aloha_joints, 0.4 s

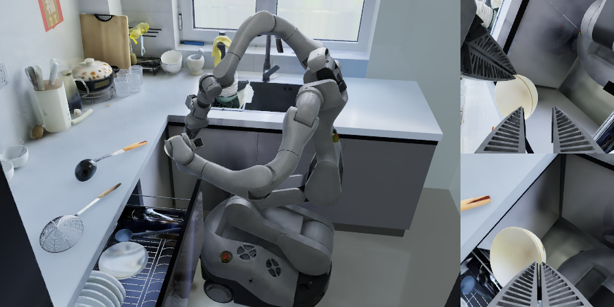R joints 63 9 -130 -98 -130 34 -45, 378 52 62, 38 -13 -92, -66 -73 -17, 2. L joints 53 67 14 -100 -2 -37 -62, 368 166 58, 29 -70 -65, -52 46 -72, 41. Base. Camera -247 1573 1109, 22 -79 -56, -96 -27 0
[0.929, 1.167, 0.239, -1.739, -0.029, -0.652, -1.089, 0.35, 1.095, 0.159, -2.266, -1.711, -2.273, 0.601, -0.779, 0.02, 0.000, 0.000, 0.000]

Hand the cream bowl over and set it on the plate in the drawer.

[0.666, 1.074, 0.500, -1.579, -0.016, -0.752, -1.159, 0.35, 1.095, 0.159, -2.266, -1.711, -2.273, 0.600, -0.779, 0.00, 0.000, 0.000, 0.000]
